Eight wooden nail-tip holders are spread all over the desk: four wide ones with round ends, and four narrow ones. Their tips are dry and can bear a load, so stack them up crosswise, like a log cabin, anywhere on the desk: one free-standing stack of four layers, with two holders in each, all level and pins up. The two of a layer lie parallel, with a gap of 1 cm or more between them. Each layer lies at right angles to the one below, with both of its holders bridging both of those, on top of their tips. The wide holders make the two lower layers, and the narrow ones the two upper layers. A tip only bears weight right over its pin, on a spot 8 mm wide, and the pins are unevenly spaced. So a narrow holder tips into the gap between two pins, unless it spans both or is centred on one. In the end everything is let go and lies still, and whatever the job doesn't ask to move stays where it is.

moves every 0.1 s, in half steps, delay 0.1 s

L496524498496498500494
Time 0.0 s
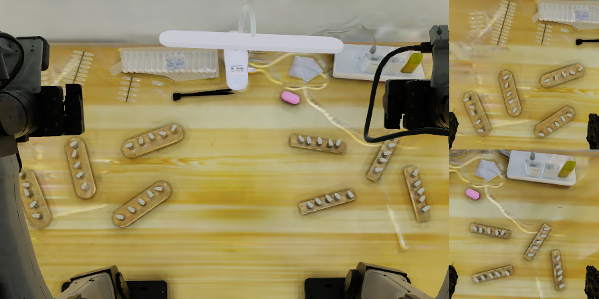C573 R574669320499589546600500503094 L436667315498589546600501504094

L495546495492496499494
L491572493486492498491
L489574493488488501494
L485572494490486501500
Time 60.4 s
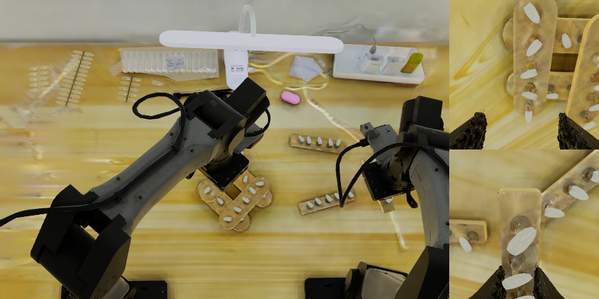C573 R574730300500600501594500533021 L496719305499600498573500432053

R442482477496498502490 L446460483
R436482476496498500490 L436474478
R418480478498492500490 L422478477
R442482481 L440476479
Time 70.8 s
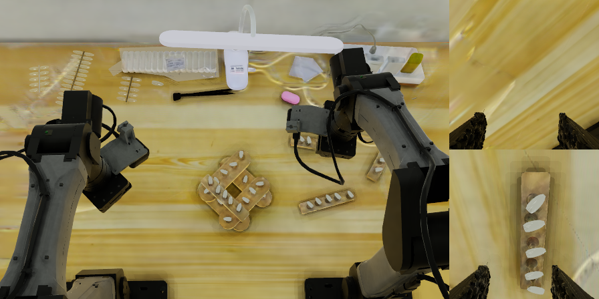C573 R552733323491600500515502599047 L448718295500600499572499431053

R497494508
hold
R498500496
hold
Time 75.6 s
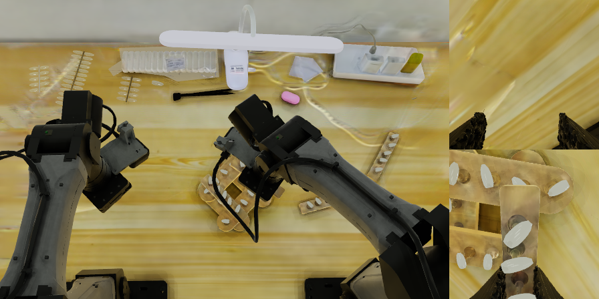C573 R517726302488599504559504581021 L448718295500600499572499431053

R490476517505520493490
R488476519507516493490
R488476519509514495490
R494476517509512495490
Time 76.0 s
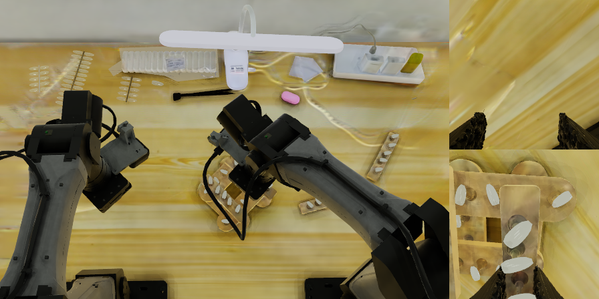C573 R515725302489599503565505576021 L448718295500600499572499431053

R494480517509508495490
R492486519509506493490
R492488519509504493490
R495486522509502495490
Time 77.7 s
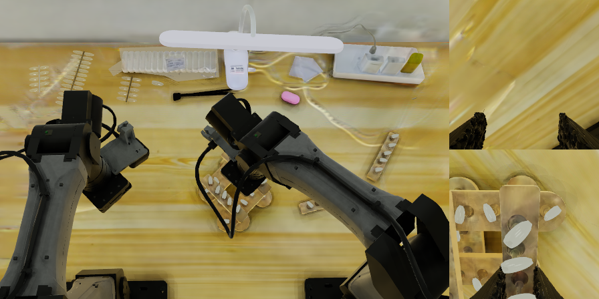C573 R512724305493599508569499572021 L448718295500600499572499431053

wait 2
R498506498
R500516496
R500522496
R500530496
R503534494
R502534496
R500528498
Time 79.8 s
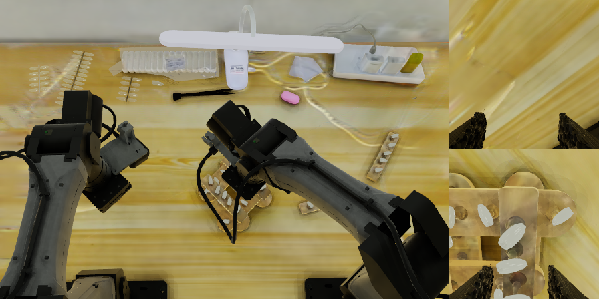C573 R513729304493599508568499573042 L448718295500600499572499431053

hold
R500480498
R500462498
R508440501
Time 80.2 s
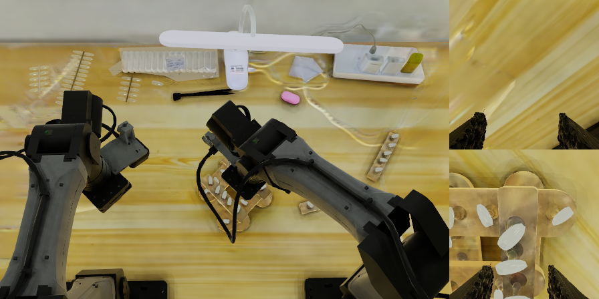C573 R513729304493599507569499573042 L448718295500600499572499431053

R518420502
R546426499500506502500
R577434499500514502500
R585448498500516500500
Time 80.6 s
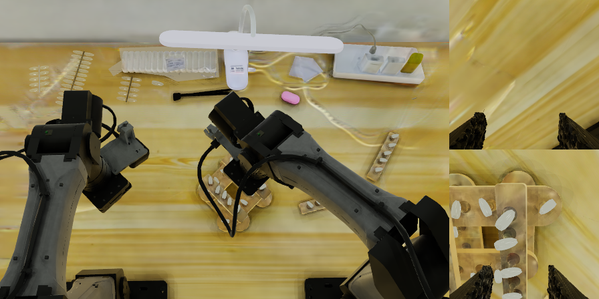C573 R515722305493599508571499570042 L448718295500600499572499431053

R590468493496520498500
R594486485493524495500
R595494483493524495500
R594494485494526497500
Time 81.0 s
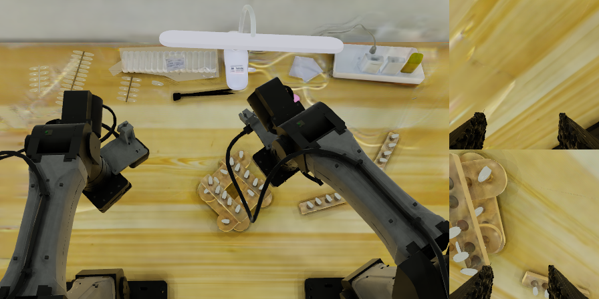C573 R528718307494599509581499558042 L448718295500600499572499431053

R594492487496528498500
R588494486496526498500
R588494486496526498505
R588496486494526499505
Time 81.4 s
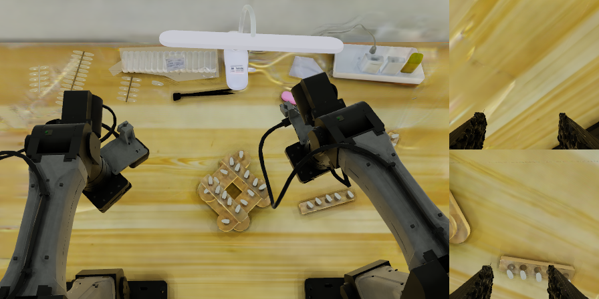C573 R541719308497600508590500543042 L448718295500600499572499431053

R584496486494526499500
R586496486494526499500
R585496484496526500500
R581496483496524500500
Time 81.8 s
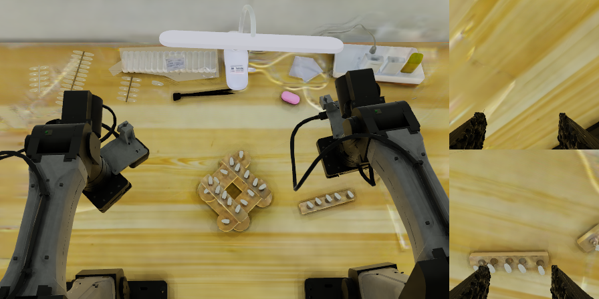C573 R557720309499600506597500522046 L448718295500600499572499431053

R580500487496526500500
R580504491496528500500
R567506494494522499500
R562518503494526501500
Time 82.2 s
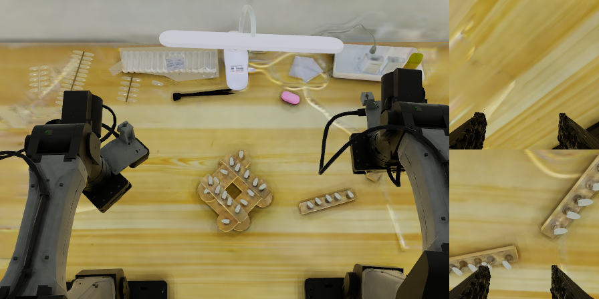C573 R570721309500600505600500503046 L448718295500600499572499431053

R557524513494528501500
R546516518498524500500
R537514529502528498500
R530510536506530499500
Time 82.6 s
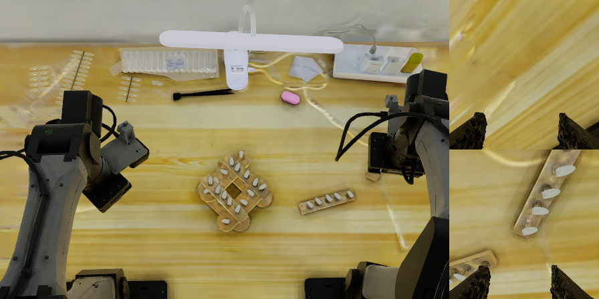C573 R578726309500600499599500489046 L448718295500600499572499431053

R532510538506534499500
R526500533506526499500
R520498533508528497500
R514498532506528497500
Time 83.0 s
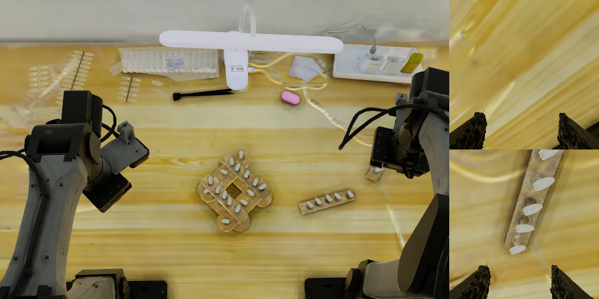C573 R581730311499600497597500475046 L448718295500600499572499431053

R515500530504530498500
R515500528504528498500
R513498528504528498500
R513498528506528499500
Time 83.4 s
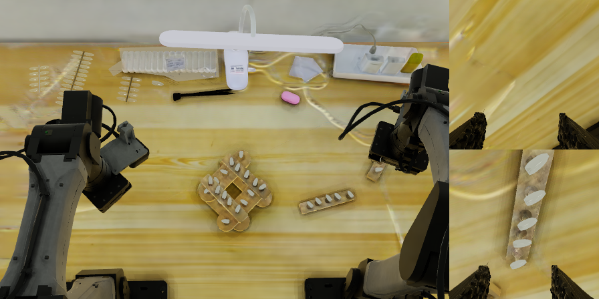C573 R581732313499600497593500463046 L448718295500600499572499431053

R513500528504528498500
R511496524506520499500
R510490519506514499500
R510486517506508499500
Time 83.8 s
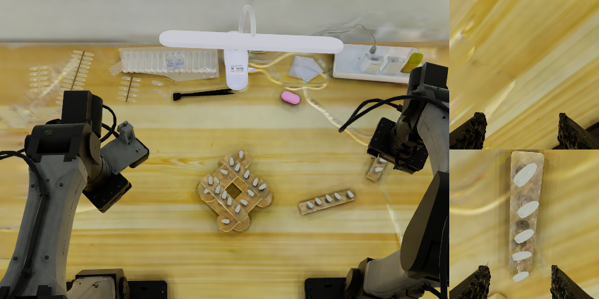C573 R582734315499600496589499453046 L448718295500600499572499431053

R508486515506506499500
R508486515506504499500
R508486515506504499500
R509488513
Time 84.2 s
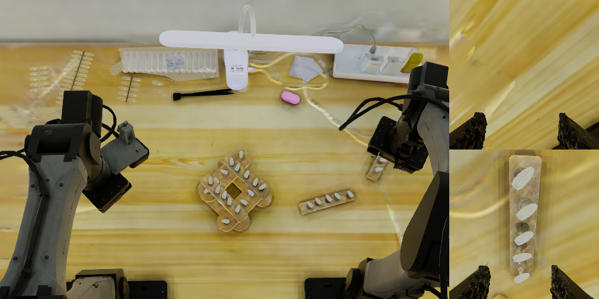C573 R582733315499600497588499452046 L448718295500600499572499431053

R507492509
R502496502
hold
hold
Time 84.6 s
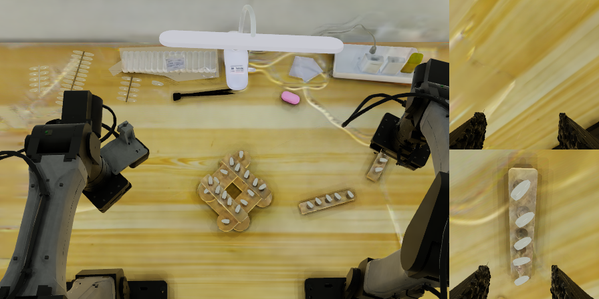C573 R583732317500600499587500450046 L448718295500600499572499431053

hold
R503516504
R509534509
R509550509500502500500
R508564503
R502562496
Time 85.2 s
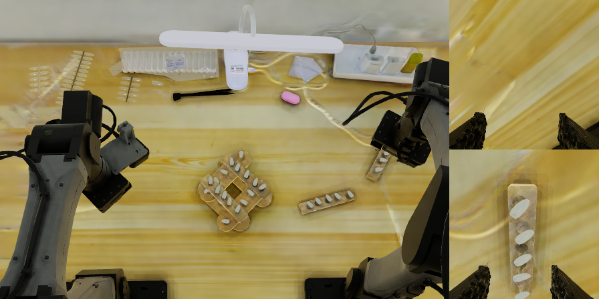C573 R584735319500600501586500450046 L448718295500600499572499431053

R499556490
R499540488
R498530486
R496524483494500501500
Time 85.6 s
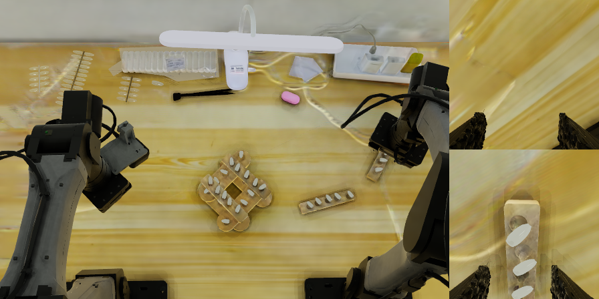C573 R585740320501600502586500449046 L448718295500600499572499431053

R494524479492500503500
R495524477492500503500
R495522477492500503500
R494518479492500501500
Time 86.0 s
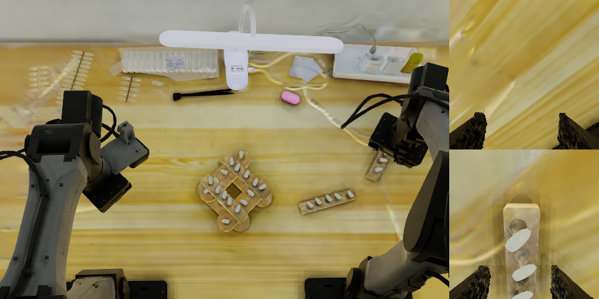C573 R585741321501600502586500449046 L448718295500600499572499431053

R497510488
R498504496498500500466
R498502498500498500466
R498502498500500500482
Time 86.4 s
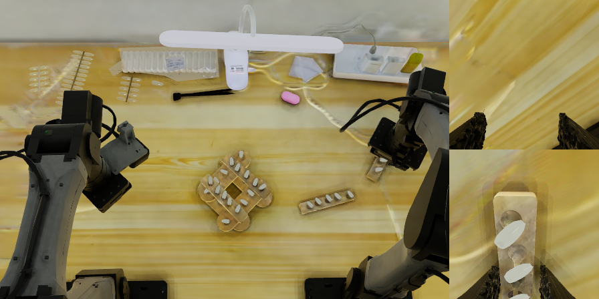C573 R585743318500600499586500449026 L448718295500600499572499431053

R498502498500498500492
R498502498498498500492
R498502498498500500492
R496478498
R496456498
R469424486
R445392475500502500490
R427390471502504500490
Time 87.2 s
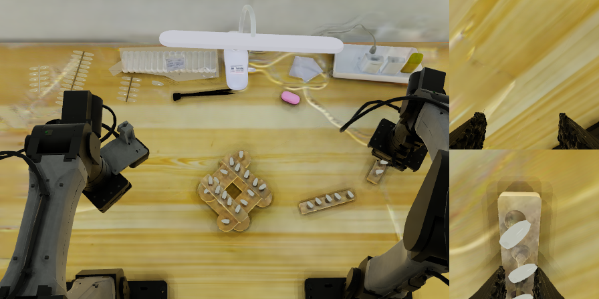C573 R583740316499600497586499449021 L448718295500600499572499431053

R421404470504506498490
R422428462500510500490
R444450467498512500490
R442458463498512500490
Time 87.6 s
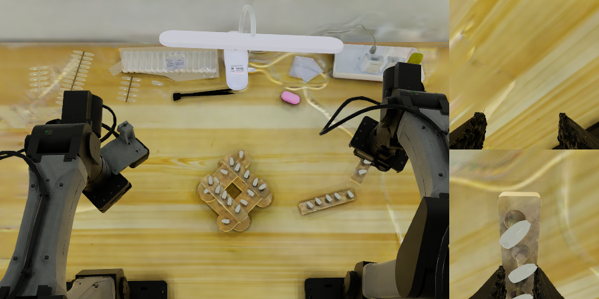C573 R571729314500600500586500449021 L448718295500600499572499431053

R435464456498514500490
R421466450498512500490
R442468459498510500490
R444470463498514500490
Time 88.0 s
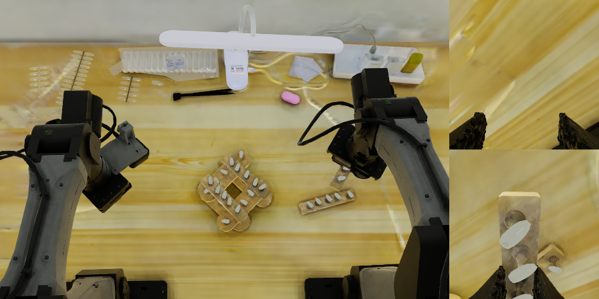C573 R560726309500600500585500448021 L448718295500600499572499431053

R436470464498514500490
R420468460498512500490
R442468467498512500490
R445466473500516500490
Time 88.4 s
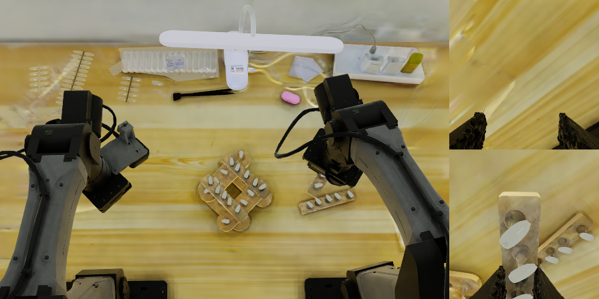C573 R549725305500600499584499446021 L448718295500600499572499431053

R436462480502516500490
R418456482502514500490
R436458492504512500490
R438462499502516500490
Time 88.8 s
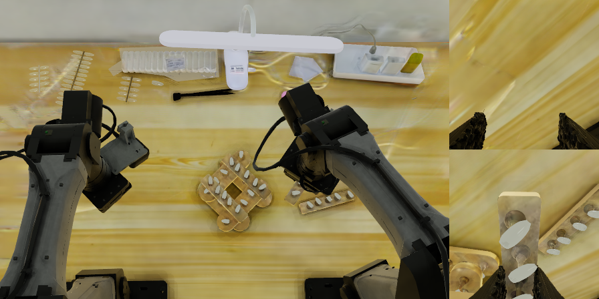C573 R538723302500600499582499443021 L448718295500600499572499431053

R434468496498516498490
R416464496498514498490
R438466497500510498490
R444466499500514498490
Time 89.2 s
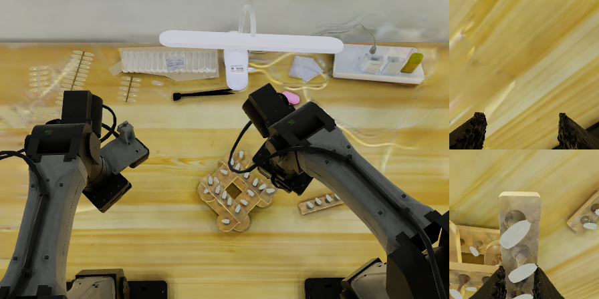C573 R526721302500600499580500440021 L448718295500600499572499431053

R440468499498514498490
R437468503498512498490
R436470500500510498490
R448472498498512498490
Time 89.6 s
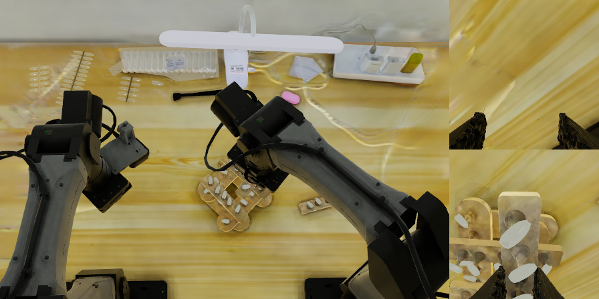C573 R516719303500600499577500437021 L448718295500600499572499431053

R452472498498512498490
R468476496498510498490
R474476495498508498490
R479478493498506498490
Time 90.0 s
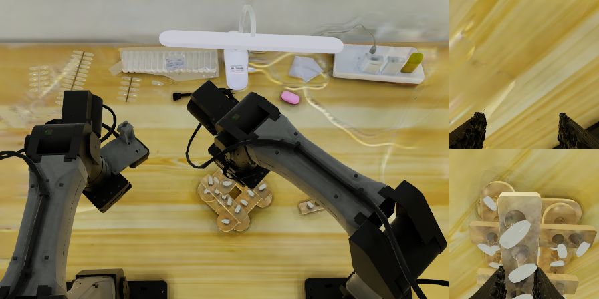C573 R509718304500600500574500433021 L448718295500600499572499431053

R474478495
R477480493
R483480494
R485482494
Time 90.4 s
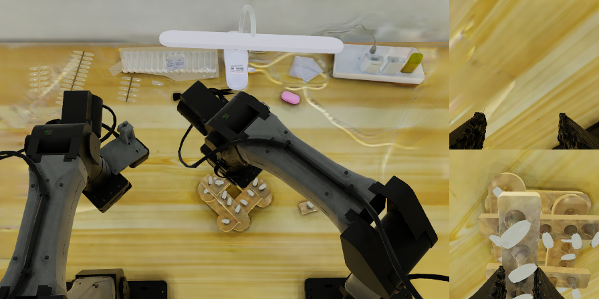C573 R505718304500600500573500432021 L448718295500600499572499431053

R485484494
R483486494
R485486494
R489482495
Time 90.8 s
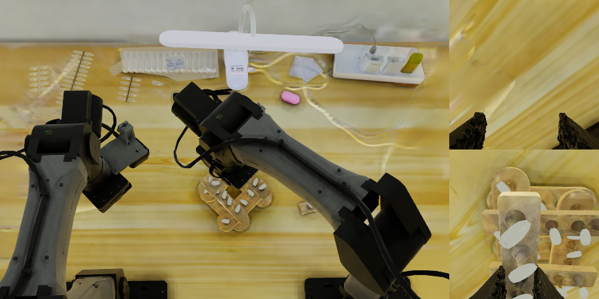C573 R504719304500600499573499432021 L448718295500600499572499431053

R490480497
R492478497
R492478497
R492478497
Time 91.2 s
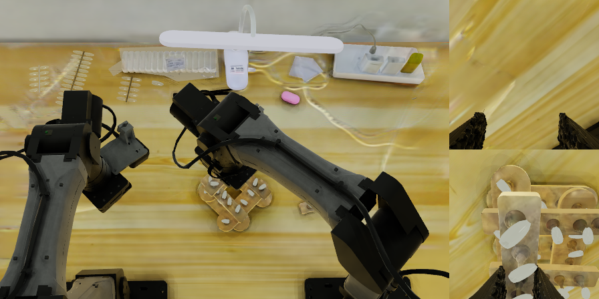C573 R503719304500600499573499431021 L448718295500600499572499431053

R495482495
R503492494
R505498495
R504498497
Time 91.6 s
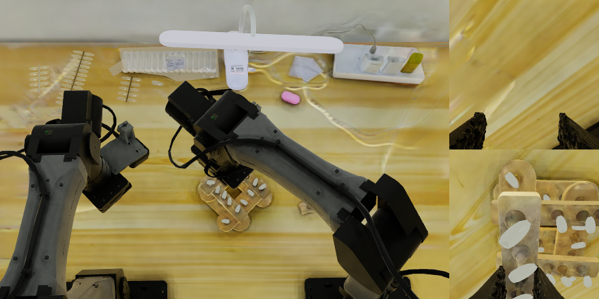C573 R502717304500600499573500432021 L448718295500600499572499431053

hold
hold
hold
hold
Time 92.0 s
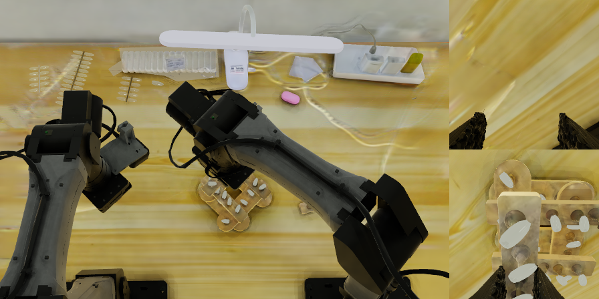C573 R502717303501600499573498432021 L448718295500600499572499431053

R498508500
R496516500
R494522499
R496528500
R496532500
R498532500
R498526502
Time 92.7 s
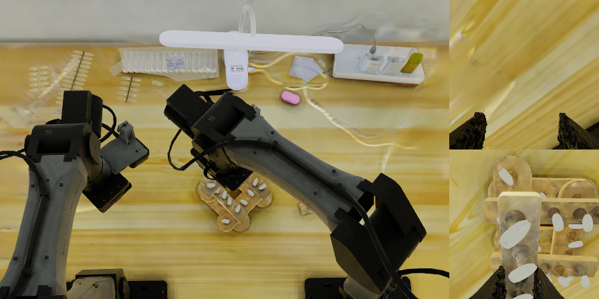C573 R502718303501600498573498432021 L448718295500600499572499431053

R500522502
R500520502
R500518502
R500518502
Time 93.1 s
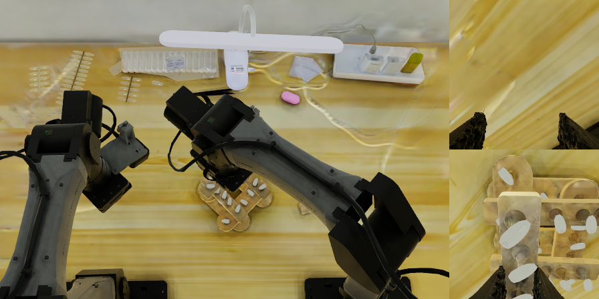C573 R502719303501600498573498432021 L448718295500600499572499431053

R500514502
R500508502
R500504502
R500502502500500500522
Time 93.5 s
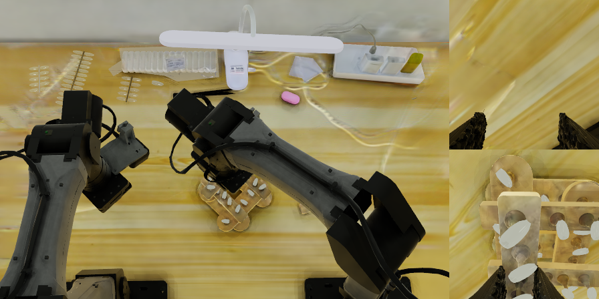C573 R502721303501600499573499432021 L448718295500600499572499431053

R500500500500500498522
R502500500500500498516
hold
hold
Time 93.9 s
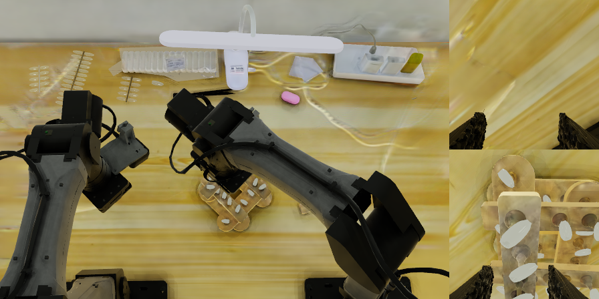C573 R501722303500600499573499432042 L448718295500600499572499431053

hold
R502478500
R502458500
R516440498
R533430494
R566448486498504498500
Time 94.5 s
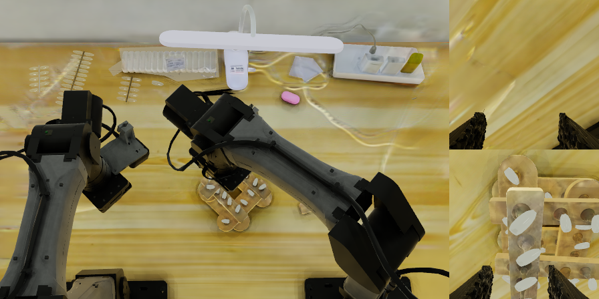C573 R501719303500600499573499432042 L448718295500600499572499431053

R589460482500506500500
R603472482502508500500
R607490479500512500500
R599502480500516500500
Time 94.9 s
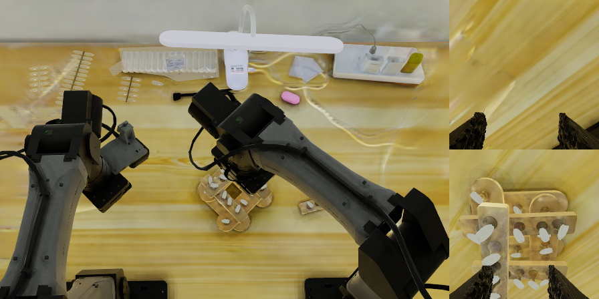C573 R512715301501600498569498427042 L448718295500600499572499431053

R595510483502520500500
R588510490506520503500
R583510496509522505500
R577510499511522505500
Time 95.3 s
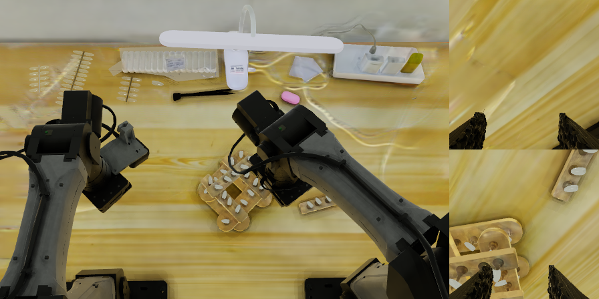C573 R528719296504600494559493419042 L448718295500600499572499431053

R575514499511524505505
R575518499509524505505
R560514501509520505500
R550514504510518503500
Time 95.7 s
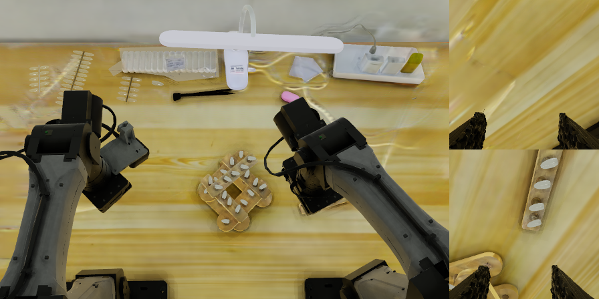C573 R541723294502600494544494411047 L448718295500600499572499431053

R540514505512518503500
R540514505510518503500
R529506508510514503500
R521504509510510503500
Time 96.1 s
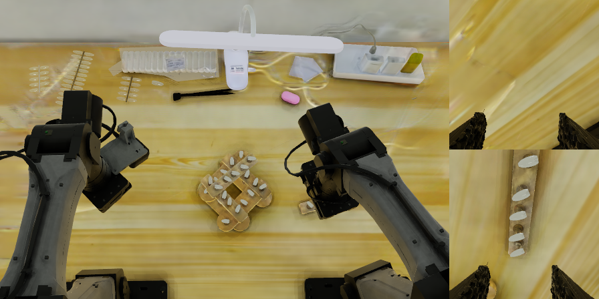C573 R548727293502600494534494406047 L448718295500600499572499431053

R517506508510506503500
R517508506510506503500
R517506506510506503500
R511500507510504503500
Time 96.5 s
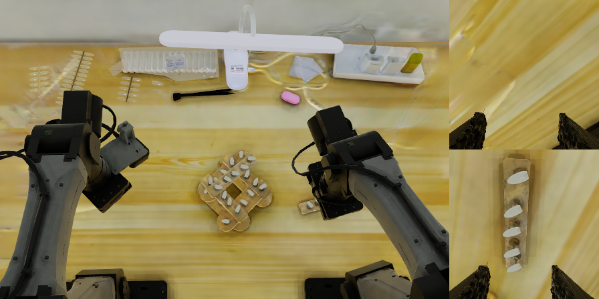C573 R550730293501600494530494405047 L448718295500600499572499431053

R509502509510502503500
R507504509510500503500
R509508507510500503500
R507504507508500501500
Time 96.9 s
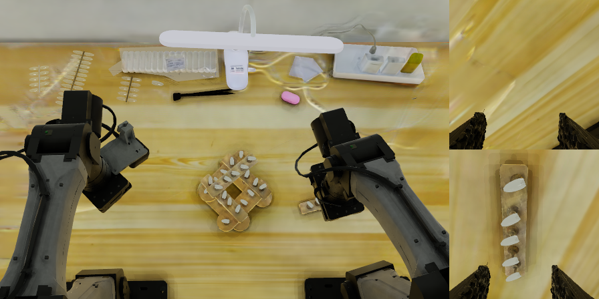C573 R551732293501600495528495404047 L448718295500600499572499431053

R505500509508498501500
R505494511508498503500
R505494509508498501500
R505494507508498501500
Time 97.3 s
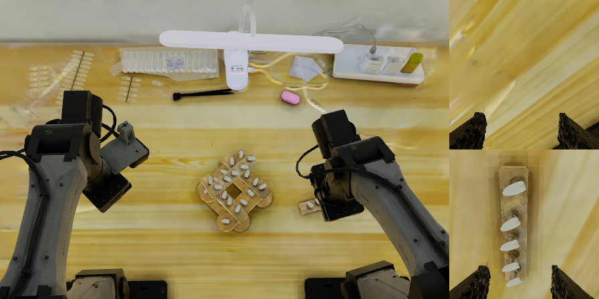C573 R551732293501600496528496404047 L448718295500600499572499431053

R505494507506498501500
R505494505506498501500
R503496504
R502498502
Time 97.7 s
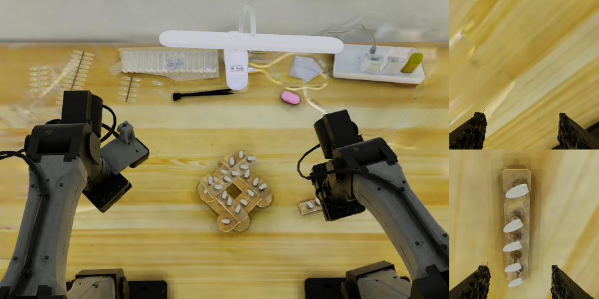C573 R552732294500600498528498404047 L448718295500600499572499431053

hold
hold
hold
R506518503
R512536503
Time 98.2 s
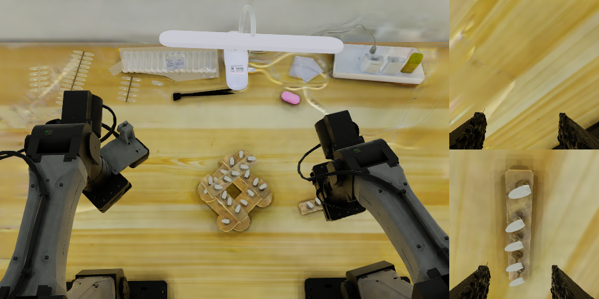C573 R552732294500600499529499404047 L448718295500600499572499431053

R511550505
R509554507500502500500
R503548510
R499540512
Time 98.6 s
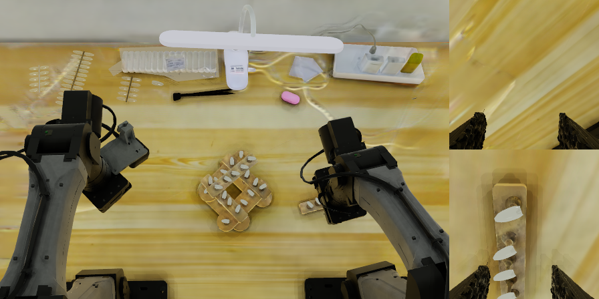C573 R554739293501600498528498404047 L448718295500600499572499431053

R497524512
R497516508
R498510504
R498508500
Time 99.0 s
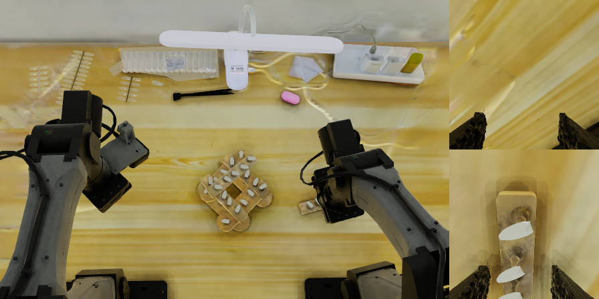C573 R554742295500600501527501404047 L448718295500600499572499431053

R500508498
R500508496
R500506496
R498504498
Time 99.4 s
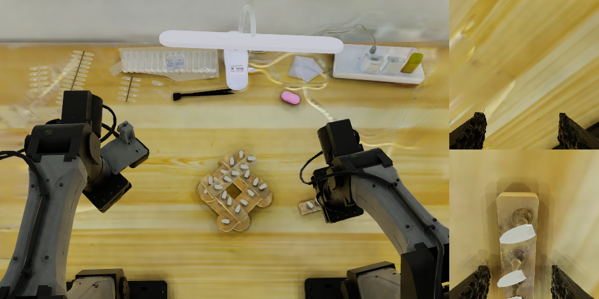C573 R554742295500600500527500404047 L448718295500600499572499431053

R498502500498500500466
R498500500498500500466
R498500500500500500482
R500498500500500500492
